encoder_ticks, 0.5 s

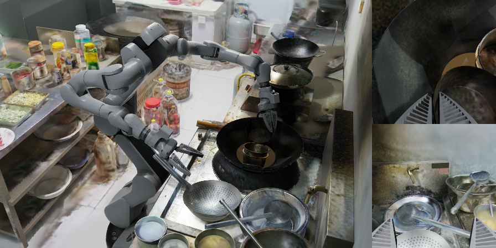R joints -127 3 8 -164 6 -17 5, 355 -258 267, 94 0 -34, -1 -100 -2, 119. L joints 34 69 19 -98 -33 51 -46, 553 352 119, 37 -35 -86, -66 -75 2, 8. Base. Camera 839 -1376 1310, -35 75 -56, 90 43 0
605,2083,2135,184,2119,1852,2102,119,2431,2837,2268,929,1678,2630,1519,8,0,0,2048

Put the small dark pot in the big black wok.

605,2083,2135,184,2119,1852,2102,119,2452,2803,2257,963,1721,2597,1504,24,0,0,2048
